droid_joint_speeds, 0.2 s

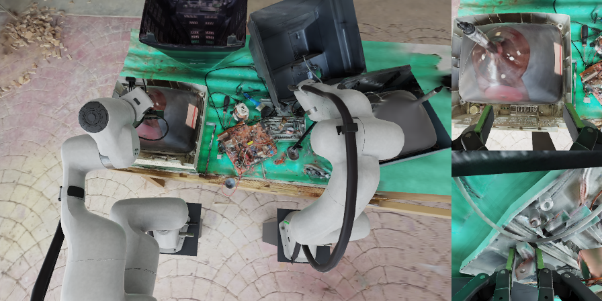R joints 9 27 -11 -124 53 152 88, 587 -300 44, 19 29 -94, -73 68 6, 30. L joints 5 -63 5 -160 1 127 10, 350 358 411, 49 2 -87, 0 -100 -2, 91. Camera -30 52 1172, 32 1 -95, 6 -100 1

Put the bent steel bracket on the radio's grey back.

[-0.01, 0.02, 0.02, 0.01, -0.01, 0.01, 0.01, 1.00, 0.00, 0.00, 0.00, 0.00, 0.00, 0.00, 0.00, 0.00]
